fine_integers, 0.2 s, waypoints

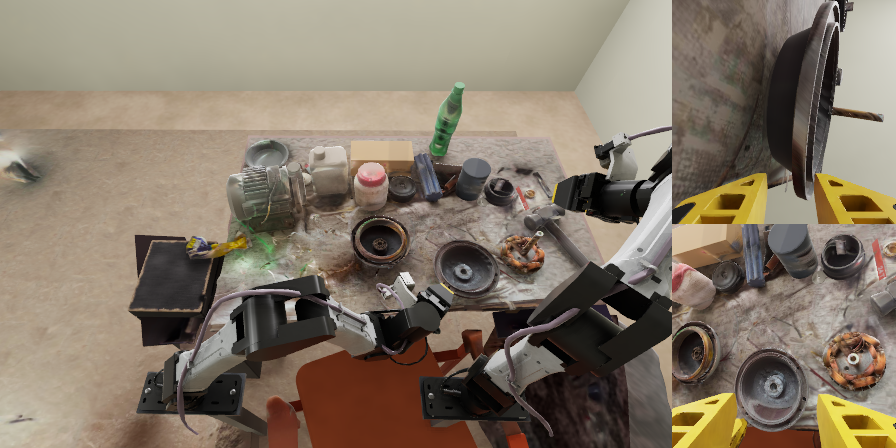R 299 -439 290, 59 27 -76, -1 -94 -35, 41. L 210 -251 42, 66 -67 -33, 24 -23 94, 23. Camera -128 -23 835, 56 2 -83, 2 -100 -1
29869,-43891,29031,-26680,1692,-8633,4104,20951,-25102,4159,17921,7425,5158,2250

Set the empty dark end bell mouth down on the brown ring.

29840,-43850,29058,-26603,1678,-8655,4182,22267,-26036,4018,18039,7375,5342,2249
